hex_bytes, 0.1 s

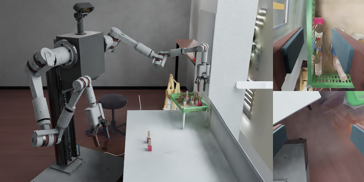R -165 697 1173, 22 97 -11, -46 0 -89, 78. L 480 682 1899, 0 100 0, -98 0 -21, 36. Base. Camera 943, 0 34 94, 100 0 0

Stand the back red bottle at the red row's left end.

8008008008008008000008167FE83680C812806849800800800
